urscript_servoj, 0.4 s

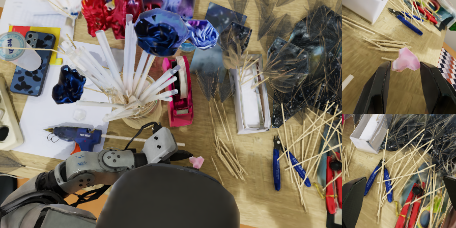R joints 22 -52 -62 -11 30 34 83, 179 -333 185, 67 45 -58, 54 -84 -3, 82. L joints -6 48 -22 -49 -67 46 -2, 148 -14 93, 26 -87 -41, -76 -45 47, 32. Camera 108 21 708, 21 5 -98, 23 -97 0
servoj([0.3908, -0.9122, -1.0805, -0.1860, 0.5263, 0.5984, 1.4418]) # right
rq_move(0) # right
servoj([-0.1066, 0.8412, -0.3859, -0.8580, -1.1614, 0.7957, -0.0330]) # left
rq_move(156) # left

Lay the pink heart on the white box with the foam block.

servoj([-0.2555, 0.6987, -0.4784, -0.8013, -1.2073, 0.8821, 0.1305]) # left
rq_move(163) # left
